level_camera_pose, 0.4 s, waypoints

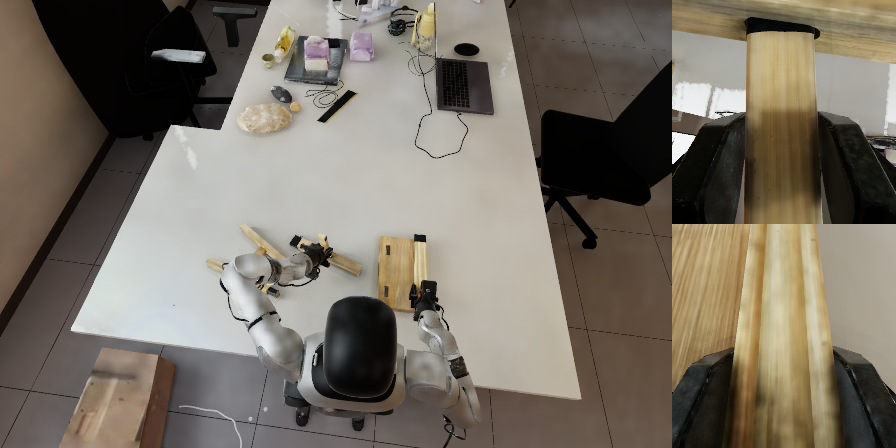R 271 1010 403, 9 52 85, 99 0 -11, 35. L -1 997 517, 45 62 65, -88 17 44, 26. Camera 1057, 2 86 52, 100 -3 0
R568753351509552585599500489035 L500749379545562565412517544026

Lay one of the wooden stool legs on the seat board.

R567754351508552585599501490000 L498751378542564564411516542000
